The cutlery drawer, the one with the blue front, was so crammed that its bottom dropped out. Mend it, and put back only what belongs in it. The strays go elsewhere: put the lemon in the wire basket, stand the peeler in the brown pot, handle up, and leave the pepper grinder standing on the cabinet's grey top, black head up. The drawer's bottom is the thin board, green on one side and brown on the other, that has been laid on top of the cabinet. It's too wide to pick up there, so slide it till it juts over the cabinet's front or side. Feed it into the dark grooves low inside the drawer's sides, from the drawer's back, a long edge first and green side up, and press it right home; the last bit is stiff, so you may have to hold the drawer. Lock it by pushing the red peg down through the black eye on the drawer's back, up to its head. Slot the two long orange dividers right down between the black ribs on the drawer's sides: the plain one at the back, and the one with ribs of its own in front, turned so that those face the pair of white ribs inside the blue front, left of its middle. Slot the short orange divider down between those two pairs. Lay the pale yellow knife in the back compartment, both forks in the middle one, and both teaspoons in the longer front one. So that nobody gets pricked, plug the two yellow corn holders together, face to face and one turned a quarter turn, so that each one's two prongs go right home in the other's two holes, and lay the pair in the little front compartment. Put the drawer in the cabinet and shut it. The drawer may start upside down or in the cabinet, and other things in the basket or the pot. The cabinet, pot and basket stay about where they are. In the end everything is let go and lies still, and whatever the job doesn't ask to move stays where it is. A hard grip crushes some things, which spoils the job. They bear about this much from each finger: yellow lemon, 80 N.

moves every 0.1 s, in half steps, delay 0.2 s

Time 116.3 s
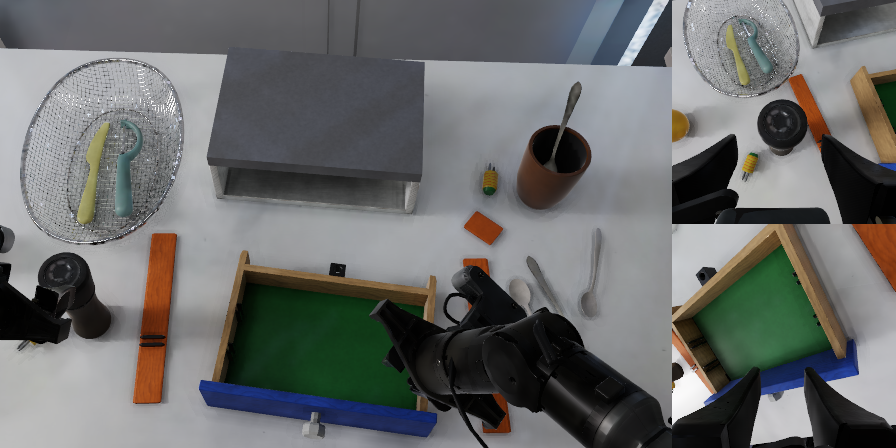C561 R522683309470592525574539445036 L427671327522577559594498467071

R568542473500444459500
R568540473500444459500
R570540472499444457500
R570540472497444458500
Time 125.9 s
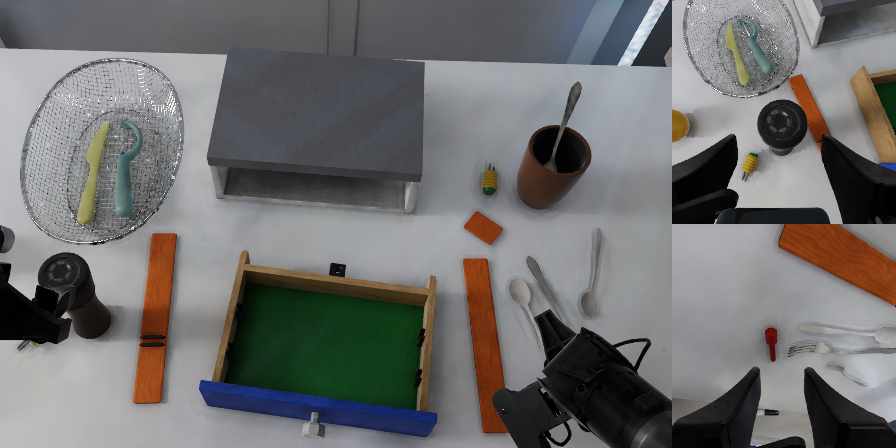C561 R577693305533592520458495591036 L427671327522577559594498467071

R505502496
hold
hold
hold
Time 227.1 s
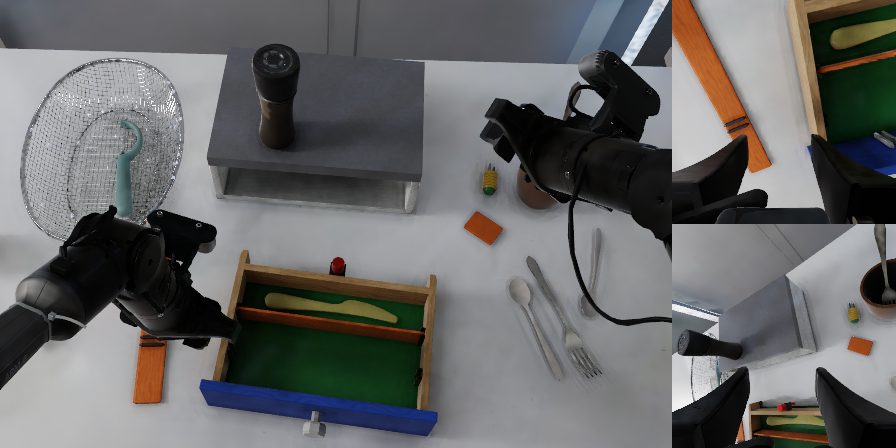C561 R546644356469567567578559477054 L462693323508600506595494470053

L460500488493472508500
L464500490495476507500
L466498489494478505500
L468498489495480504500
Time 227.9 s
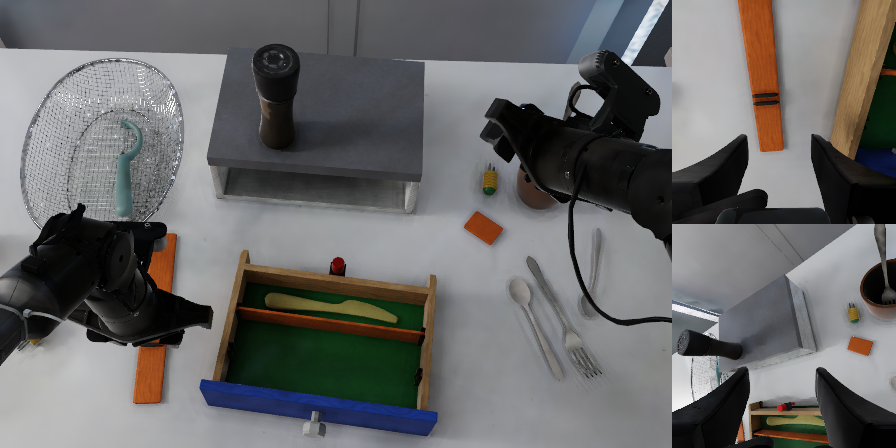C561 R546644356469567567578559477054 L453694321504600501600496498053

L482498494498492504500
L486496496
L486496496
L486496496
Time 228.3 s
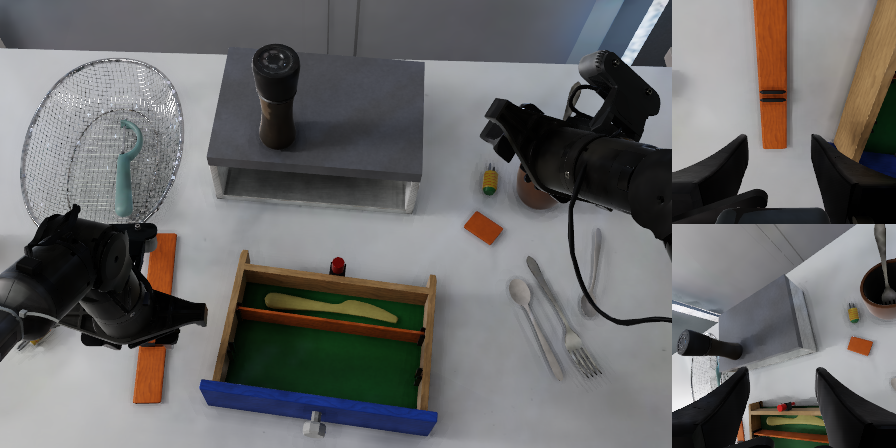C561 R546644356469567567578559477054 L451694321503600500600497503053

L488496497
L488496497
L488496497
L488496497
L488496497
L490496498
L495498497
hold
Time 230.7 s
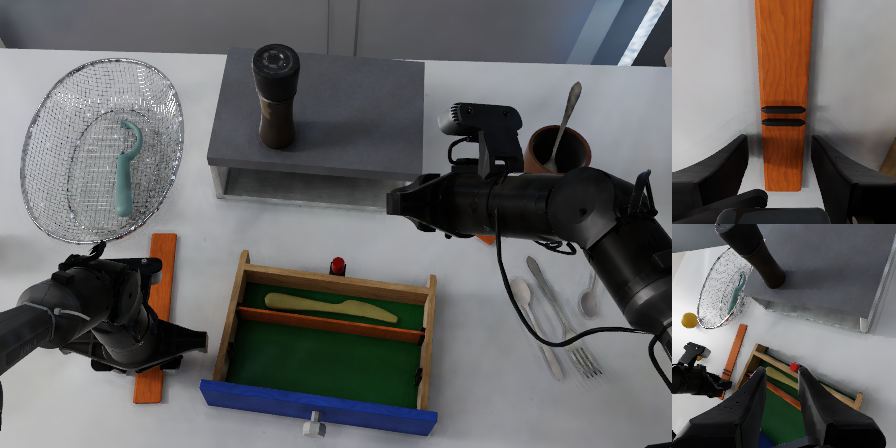C561 R520657344444569545583547532027 L448713319500600498600500505053

R421524469505452493500 L504514502499498498460
R421522469505452493500 L504514502499498498460
R421522466505450493500 L503514500499500498461
R423524464505450493500 L503514500499500498468
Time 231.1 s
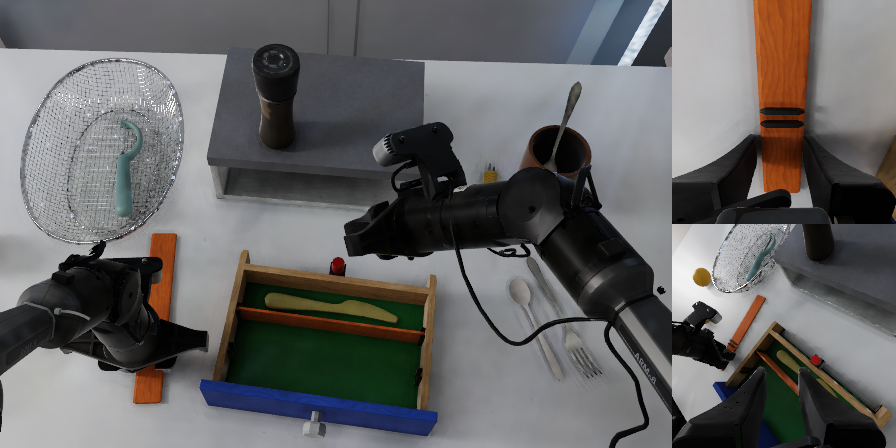C561 R508663338438572530574541554027 L449713320501600499600499505036

R423524464505450493500 L503514500499500498468
R423524464504452492500 L503514500499500498468
R427524466504454492500 L503514500
R431524468505454491500 L502514499
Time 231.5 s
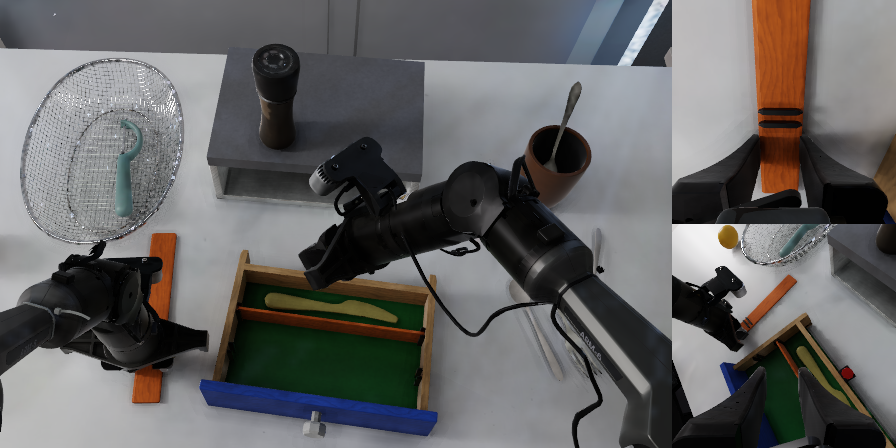C561 R496668333435574515558536573027 L449713320501600499600499505033

R449518474505464493500 L503500500
R464512480503472495500 L503488500
R483504488500484497500 L502462499
R492500493502492499500 L501436502502504499490
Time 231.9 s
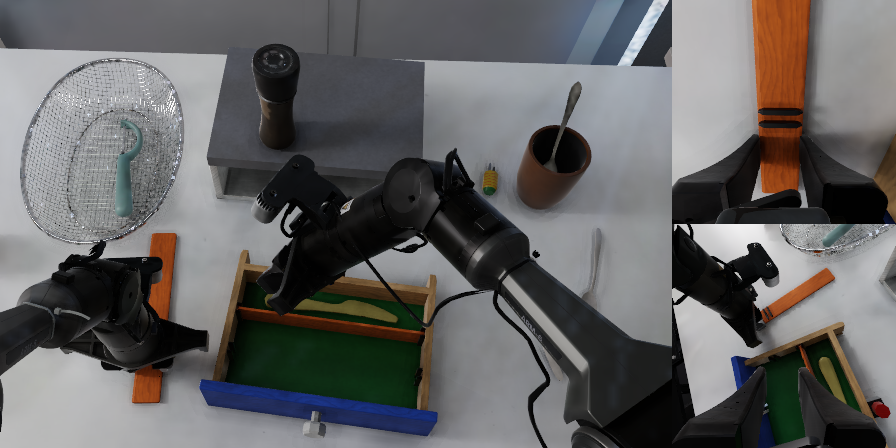C561 R486672329436577502542533585027 L449713320501600499600499505033

R497498497 L505434506506512498490
R497498497 L505444509509520495490
R497498497 L505470509512532496490
L506488508515540493490
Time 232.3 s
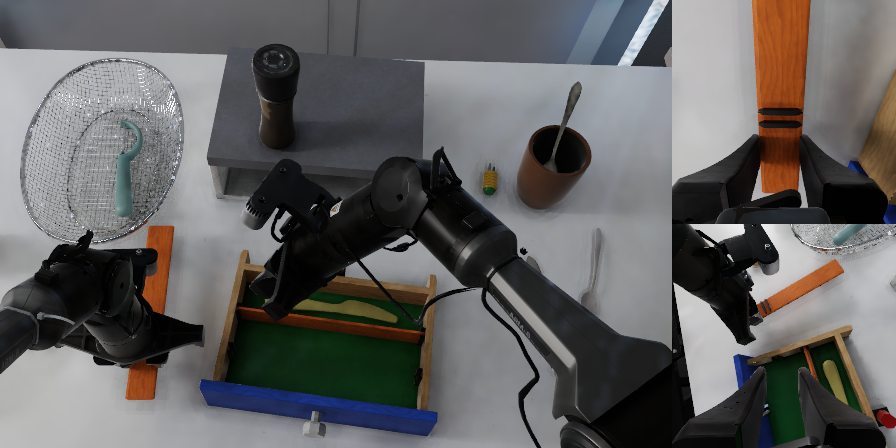C561 R485673328437577500539532586027 L449705319502600499600498502033

L506500508518544493490
L506506508521546494490
L506504511522546495490
L504504512523546497490
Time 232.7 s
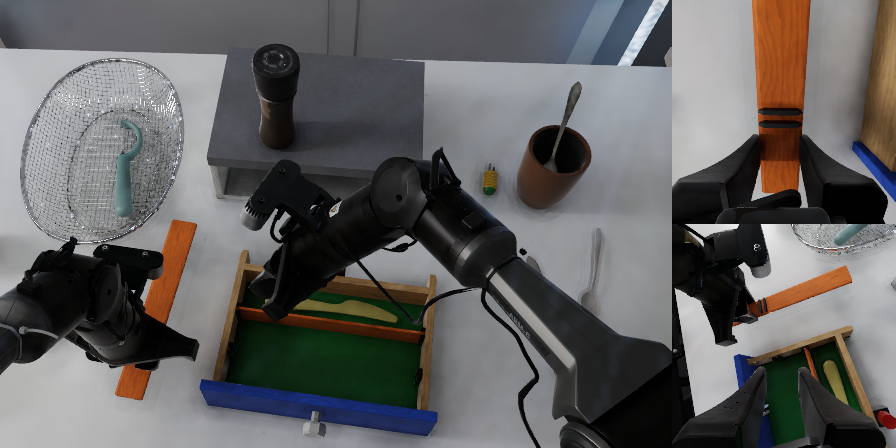C561 R485673328437577499538532587027 L449703318504600504598497481033

L503502513524544498490
L504502515527542502490
L505502522530542502490
L507500528531540503490
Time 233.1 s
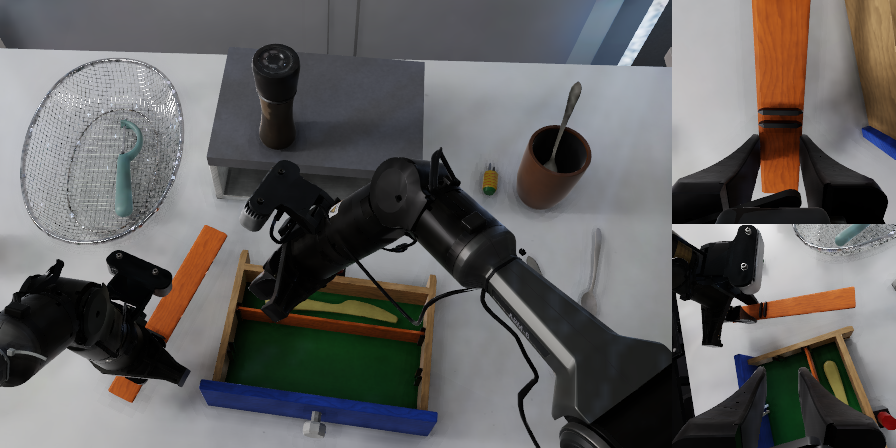C561 R485673328437577499538532587027 L448705317508599513590499456033

L509498534533540507490
L511494540535538508490
L513492541536538510490
L515490542537538511490
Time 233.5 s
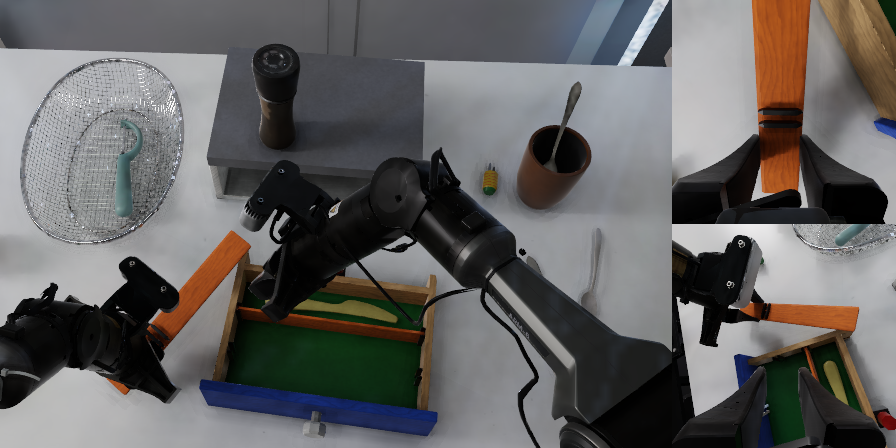C561 R485673328437577499538532587027 L448706320509596525578508438033

L517488540537540511490
L520486541537538511490
L520482538537538514490
L522480537537538514490
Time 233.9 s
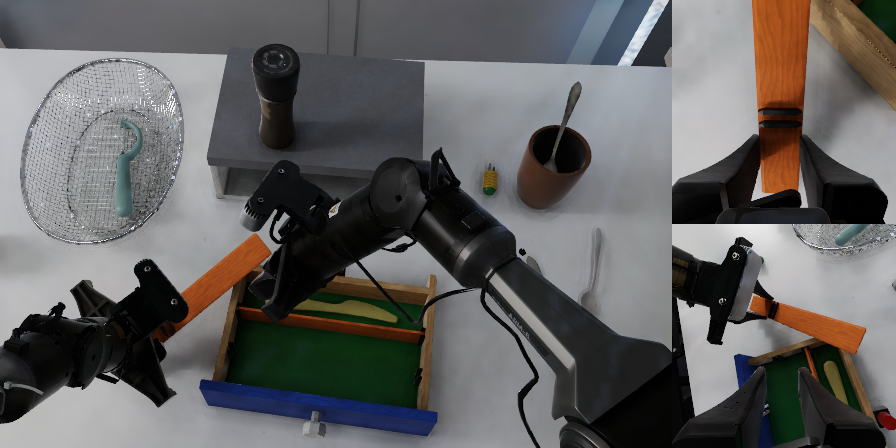C561 R485673328437577499538532587027 L449706324510592539563524427033

L525478534537538514490
L526476533538536513490
L528474529540534514490
L525470528539532517490
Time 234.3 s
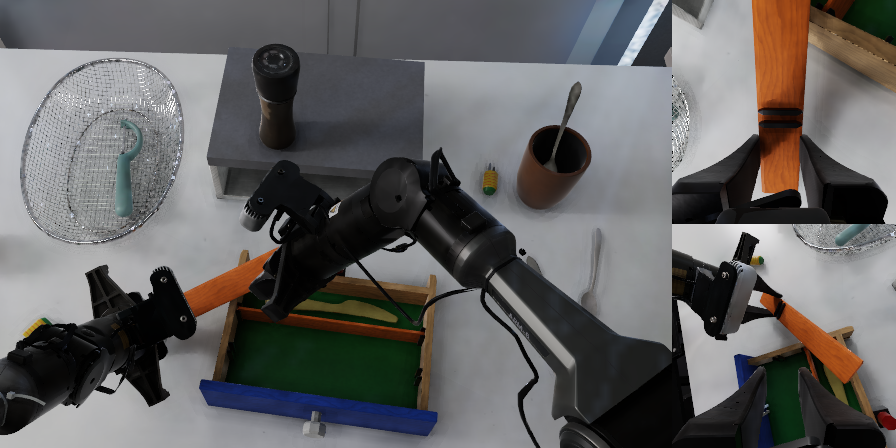C561 R485673328437577499538532587027 L450704329513585552544542421033

L523468528539530517490
L521466527539530517490
L523464522539530517490
L526462520541532519490
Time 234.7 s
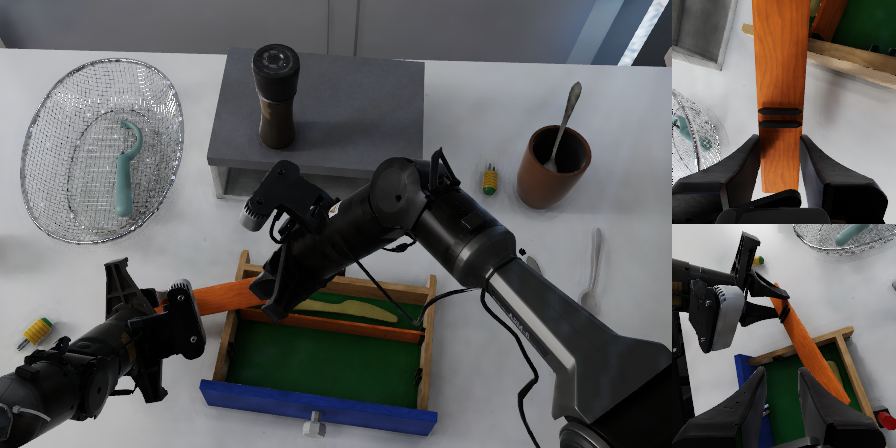C561 R485673328437577499538532587027 L453701332517575564525559423033

L528460516541532519490
L530458515542532517490
L530456512542530517490
L529454510542528517490
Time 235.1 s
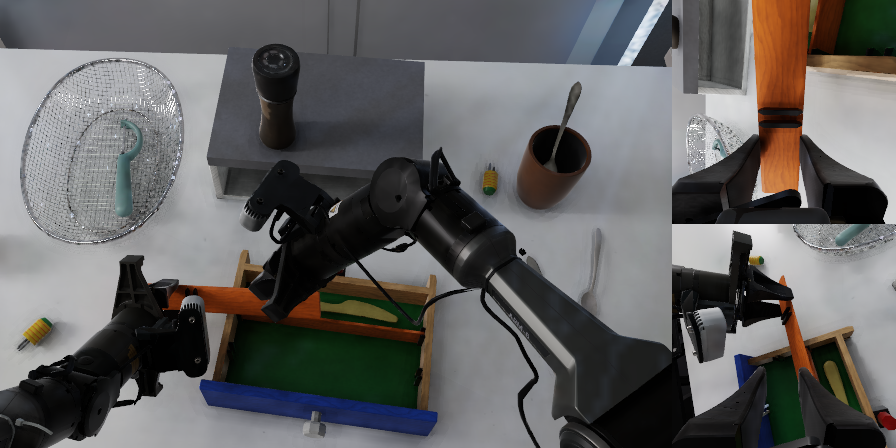C561 R485673328437577499538532587027 L456697334522564574506574433033

L528454506541526519490
L525458503539524517490
L522466502531520513490
L520468502527516509490
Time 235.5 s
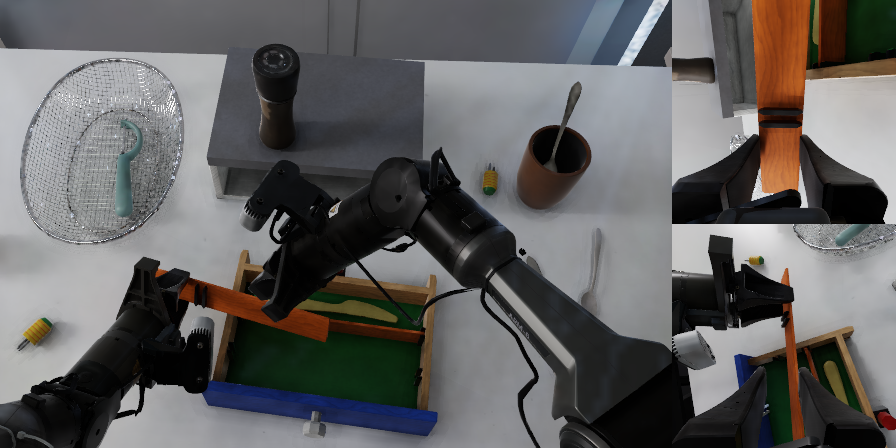C561 R485673328437577499538532587027 L459692335528551581488586450033

L518474501522514508490
L517476499522512508490
L517476499522512508490
L514480499517508505490
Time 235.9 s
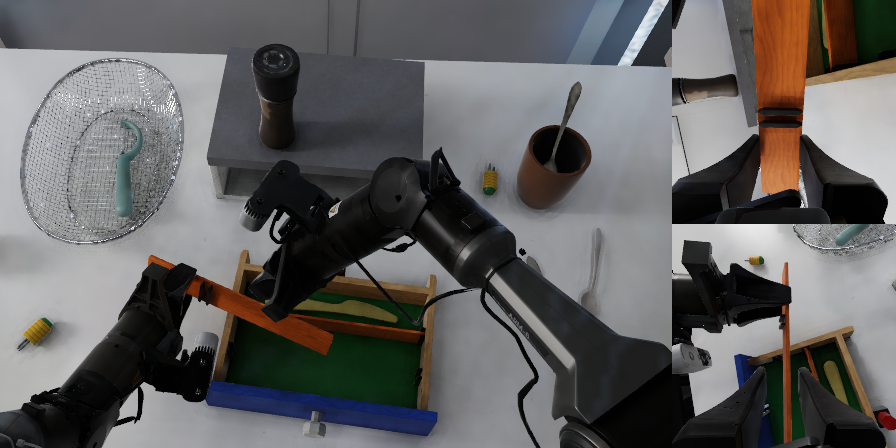C561 R485673328437577499538532587027 L461688335532542585479590463033

L513484500514508504490
L514484499515508506490
L510486500512506503490
L508490501508504501490
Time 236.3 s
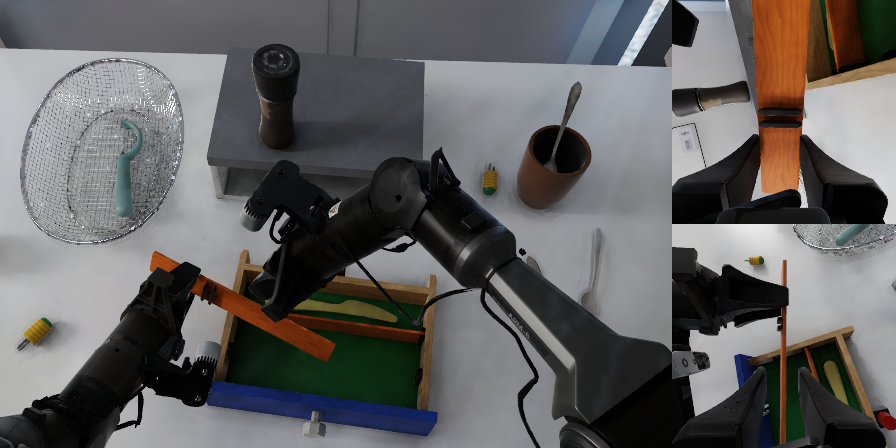C561 R485673328437577499538532587027 L462686335534538586474592470033

L507494502506502501490
L507494502
L507494502
L507494502
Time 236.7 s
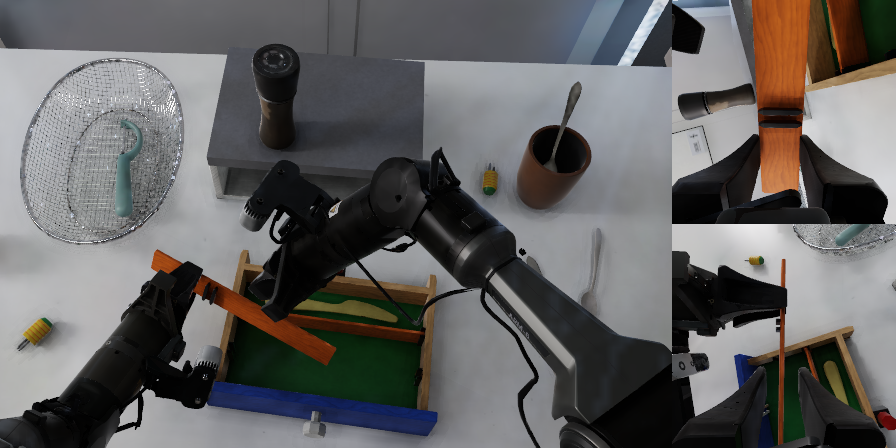C561 R485673328437577499538532587027 L463685334535536587472592473033

L505496503
L504494502
L503494503
L503494503
L503494503
L503494503
L503494503
L503496503
L503498503
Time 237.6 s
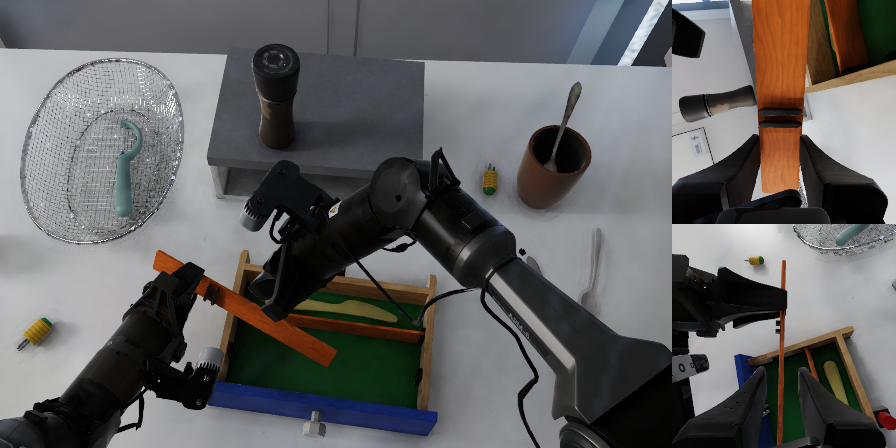C561 R485673328437577499538532587027 L463685334536535587472592474033

hold
hold
hold
R496506501
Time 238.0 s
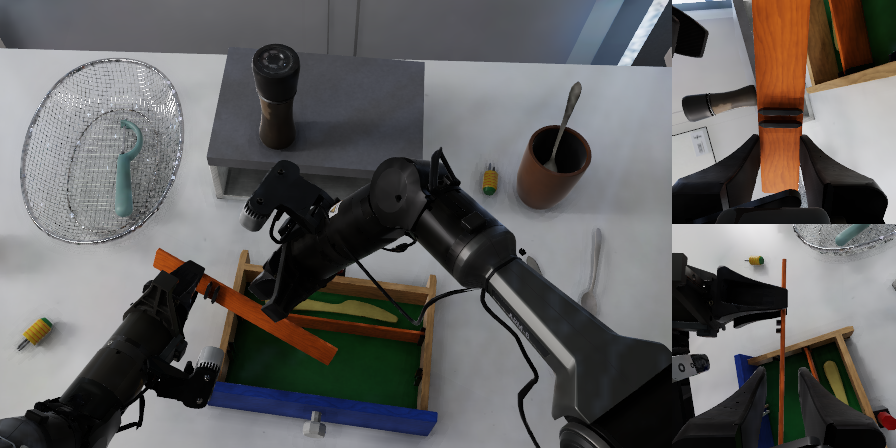C561 R485673328437577499538532587027 L464685335536534587472593475033

R490514500498502501500
R480528501
R470542501497504503500
R468550502497506503500
R470552501496506501500
R473546501
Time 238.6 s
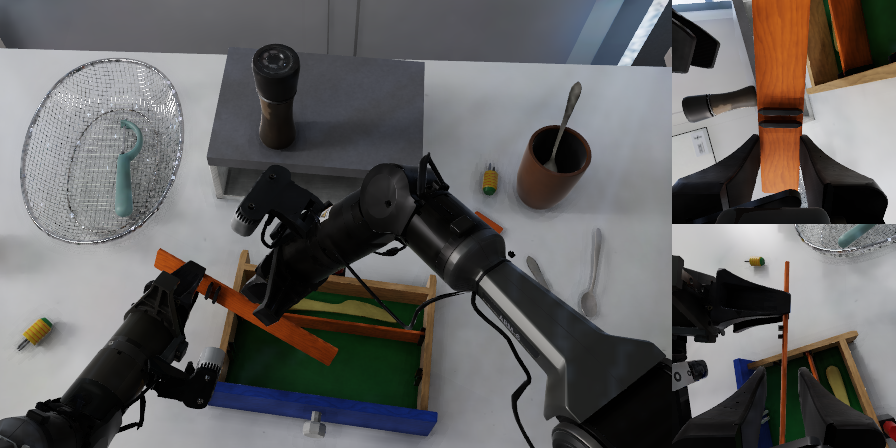C561 R482675327436577500537531587027 L464685335536534587472593475033

R474542503
R478534502
R484526503
R490516503
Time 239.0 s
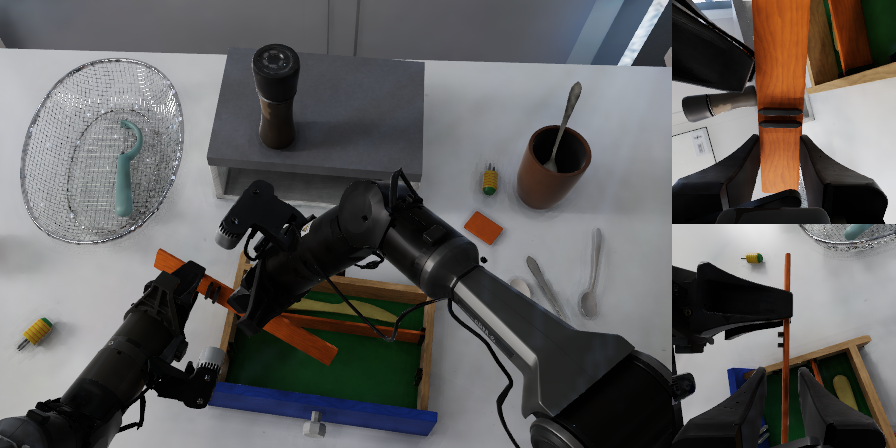C561 R478681327437577499538532587027 L464685335536534587472593475033

R494512505
R495510504498504501474
R495510504498502501474
R495510504498502501488
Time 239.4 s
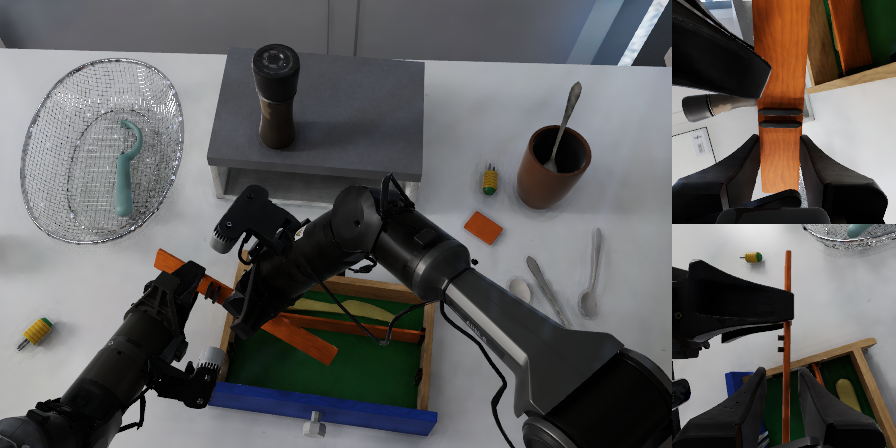C561 R477683327437577499538532587020 L464685335536534587472593475033

R496508501
R496508501
R494508499
R494508499 L500498500500500500522
R494508499 L500500500500500500522
R494508499 L500500500500500500518
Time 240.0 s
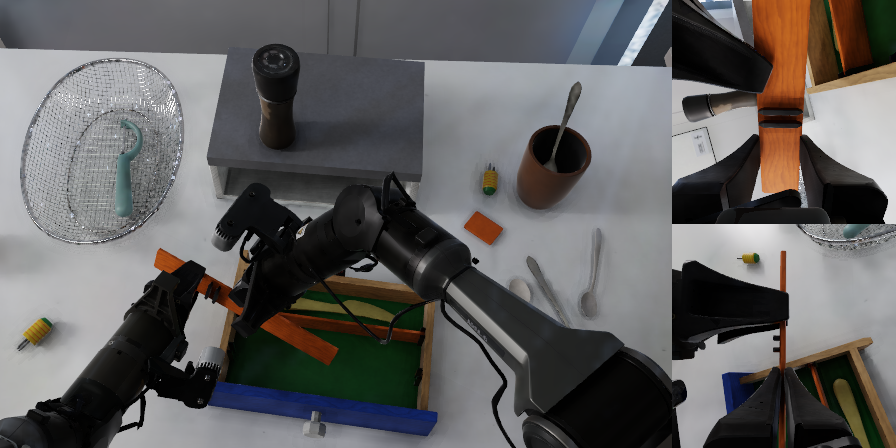C561 R477683328437577500539532586004 L464685335536534587472593475034

R494508499
R497506503
R497504503
R497504503
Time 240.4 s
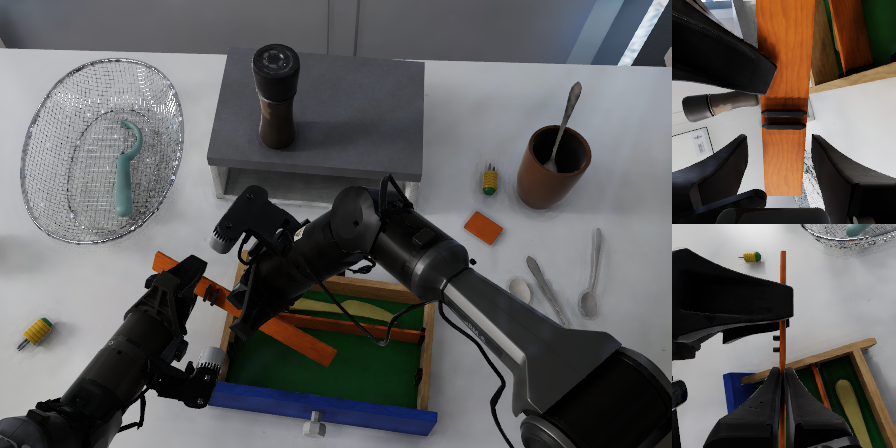C561 R476683327437577499538532587004 L464685335536534587472593475053

R497504503 L496496488
R498502501 L492492478
L482486455
R497502503 L473484437
R507504497502498499497 L472492440
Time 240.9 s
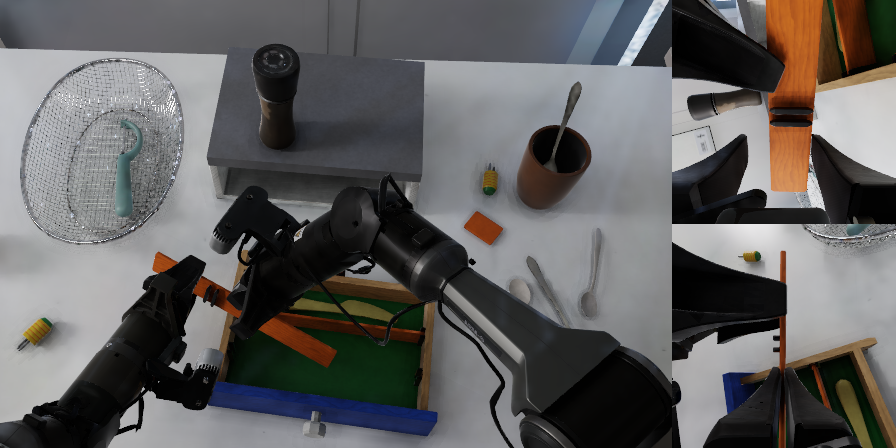C561 R476684327437578499538532587004 L463683333536532587473593477053

R517506492505496493497 L478500451494500502500
R541508480512486486497 L487506472494500502500
R561508471518480478497 L492508483
R576508464523472471497 L495510491
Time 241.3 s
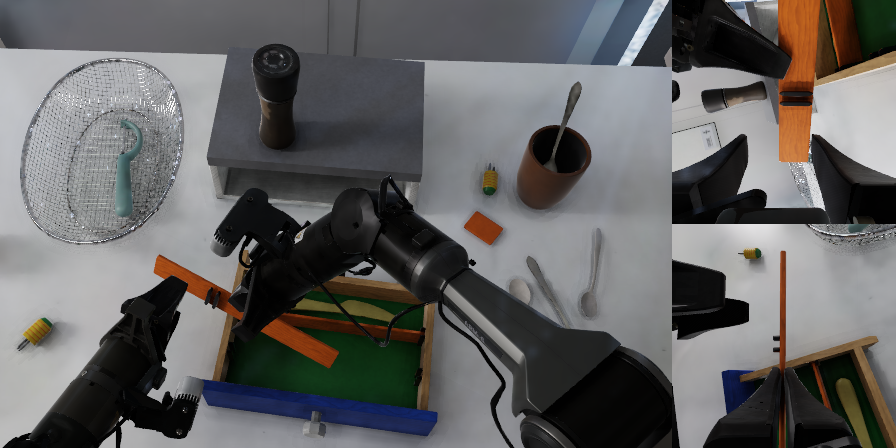C561 R478684326438579499537531588004 L460679326536532588473594477053

R580508462523472468497 L495510491
R557508472517480476497 L495510491
R551508474515482480497 L495510491
R548508477513484482497 L497512493
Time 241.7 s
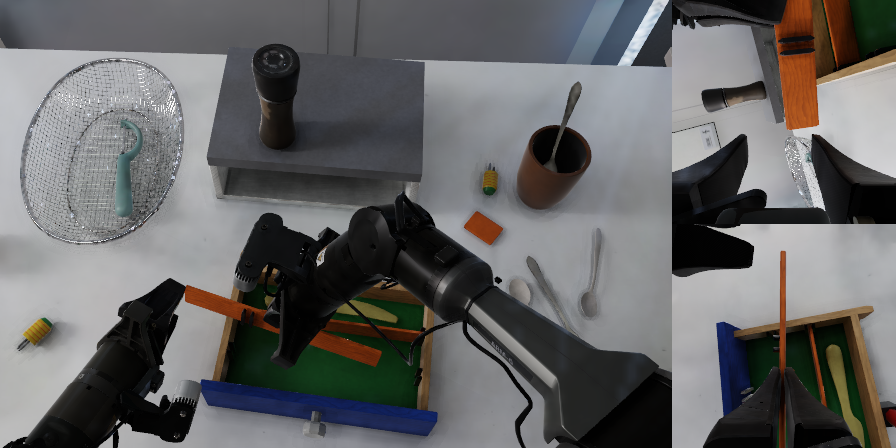C561 R488685321449586501528516595004 L460679325536532588473594477053

R548508477513484482497 L497512493
R533504487510488487497 L498510494
R527508489508490491497 L498508494
R525510490507492492497 L498508494
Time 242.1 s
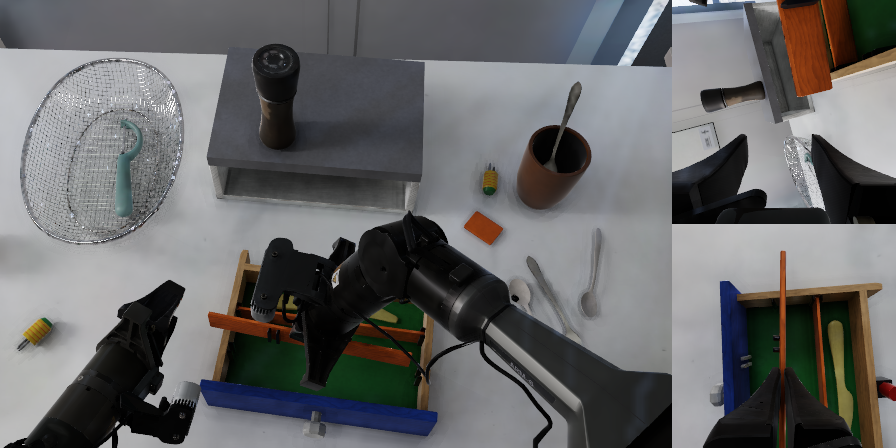C561 R495686318458591502520507598004 L459680325536532587473593476053

R524512488507492492497 L498508494
R519508495507494492497 L498508494
R512510498506498495497 L498506494
R508514501 L499506496
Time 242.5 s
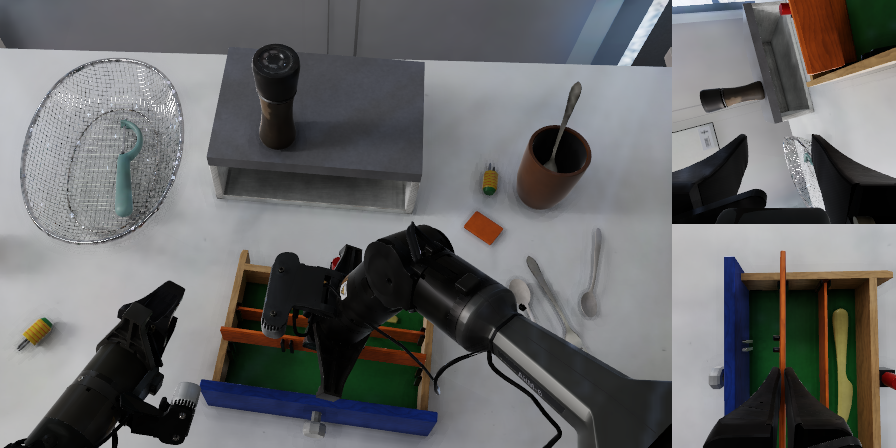C561 R499688316462592502515504599004 L459680325536533587473593476053

R507516499 L497506497
R506514501 L497506497
R504512502 L497506497
R504508502 L497506497
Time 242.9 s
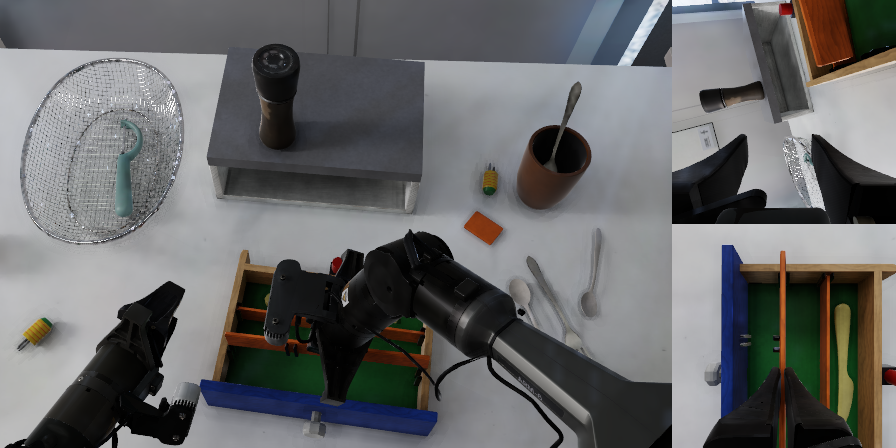C561 R500690316463593503515502599004 L459680324536533587473593476053

R503506500 L497506497
R503506500 L497506497
R503506500 L497506497
R504506499 L497504497
